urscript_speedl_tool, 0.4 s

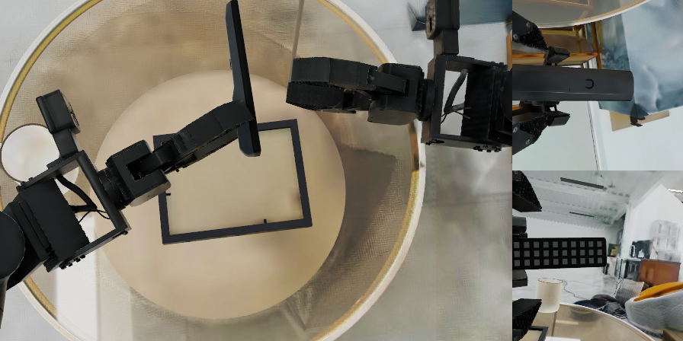R 25 736 307, -99 -4 13, -2 99 14, 72. L -14 740 264, 86 1 51, 9 -99 -13, 42. Camera 920, 0 97 26, 100 0 0

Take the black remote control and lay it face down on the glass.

speedl(in_tool([-0.001, 0.000, 0.064, 0.00, 0.00, 0.00]), a=5) # right
rq_move(36) # right
speedl(in_tool([0.000, 0.000, -0.001, 0.00, 0.00, 0.00]), a=5) # left
rq_move(164) # left
